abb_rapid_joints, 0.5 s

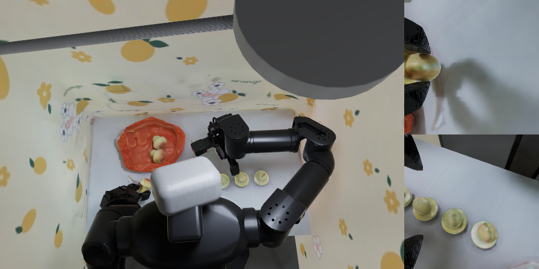R joints -74 -46 92 -133 2 65 97, 234 -154 180, -43 -8 -90, 82 37 -43, 92. L joints 42 11 0 -149 139 -69 62, 190 218 50, 29 -31 -90, 53 84 -12, 41. Camera 6 -47 1377, 30 -1 -95, -7 -100 -1
T_ROB_R: MoveAbsJ [-74.5,-46.0,92.1,-133.2,2.1,64.8,97.1], vmax, fine, tool0;
T_ROB_R: g_MoveTo 92.2;
T_ROB_L: MoveAbsJ [42.3,11.1,-0.3,-148.9,138.8,-69.0,61.6], vmax, fine, tool0;
T_ROB_L: g_MoveTo 40.7;

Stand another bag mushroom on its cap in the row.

T_ROB_R: g_MoveTo 92.0;
T_ROB_L: MoveAbsJ [54.8,16.9,6.1,-146.6,150.5,-39.0,50.1], vmax, fine, tool0;
T_ROB_L: g_MoveTo 24.8;
